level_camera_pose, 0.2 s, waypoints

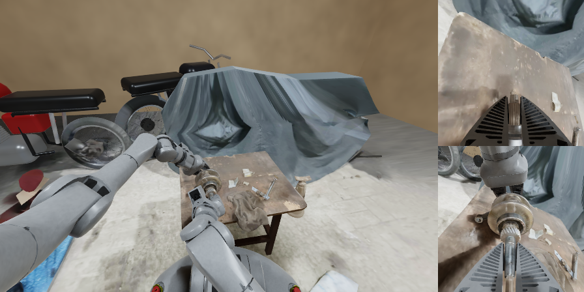R -25 567 533, 6 52 85, 87 -44 21, 24. L -64 575 723, 40 75 53, 80 -56 19, 24. Base. Camera 628, 0 50 87, 100 0 0
R494642383506552585587456521024 L484644431540575553580444519024 B500500500

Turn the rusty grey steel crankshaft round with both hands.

R494642383506552585587456521014 L484644431540575553580444519015
